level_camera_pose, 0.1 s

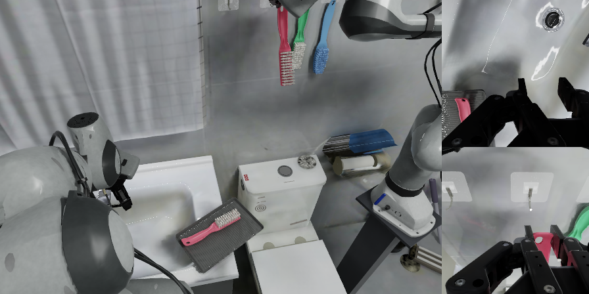R 165 305 847, -15 57 81, 98 0 18, 24. L -295 784 548, 4 100 5, -59 -2 81, 40. Camera 966, 0 71 71, 100 0 0
R541576462485557581598500518024 L426696387504600505441498581040

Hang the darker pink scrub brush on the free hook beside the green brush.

R540576464485557581598500519000
